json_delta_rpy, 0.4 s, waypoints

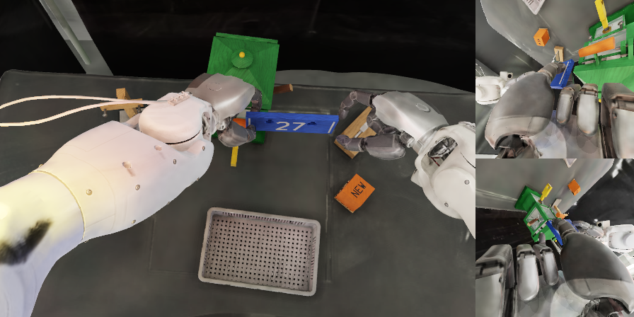R 514 -164 261, 11 60 -79, -99 12 -4, 30, tips -48 -74 198, -46 -112 198, -25 -77 96, -5 -80 91, 13 -87 82. L 521 -11 261, 1 -36 -93, 100 -4 3, 8, tips -40 86 191, -40 102 191, -25 77 98, -4 79 93, 14 85 83. Camera 237 13 950, 30 0 -95, 1 -100 0

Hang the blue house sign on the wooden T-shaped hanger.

{"right": {"position": {"x": -1.4, "y": -11.7, "z": 15.6}, "rotation": {"roll": -0.2, "pitch": 0.0, "yaw": 0.1}, "grip": 0.33, "thumb": {"thumb_x": 0.1, "thumb_y": -0.3, "thumb_z": -0.1}, "index": {"index_x": 0.1, "index_y": 0.4, "index_z": -0.1}}, "left": {"position": {"x": 0.2, "y": 0.1, "z": 0.1}, "rotation": {"roll": -0.1, "pitch": 0.0, "yaw": 0.0}, "grip": 0.00, "thumb": {"thumb_x": 0.2, "thumb_y": 0.1, "thumb_z": -0.1}, "index": {"index_x": 0.2, "index_y": -0.5, "index_z": -0.2}}}
